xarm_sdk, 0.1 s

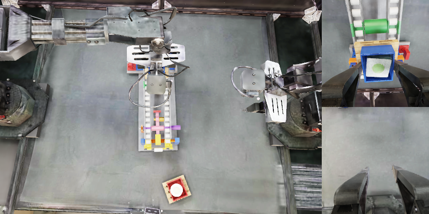R 0 -245 173, 0 41 -91, 100 1 0, 36. L 118 6 143, 12 1 -99, -7 100 0, 48. Camera -209 -11 784, 29 0 -96, 3 -100 1
right.set_servo_cartesian([0.3, -244.6, 172.8, 179.8, -24.1, 90.5])
right.set_gripper_position(415)
left.set_servo_cartesian([118.0, 5.8, 143.0, 179.8, 7.1, -176.1])
left.set_gripper_position(554)

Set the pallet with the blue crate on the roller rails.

right.set_servo_cartesian([0.3, -244.6, 172.8, 179.9, -24.2, 90.4])
right.set_gripper_position(414)
left.set_servo_cartesian([118.0, 5.8, 139.2, 179.2, 6.6, -176.1])
left.set_gripper_position(50)
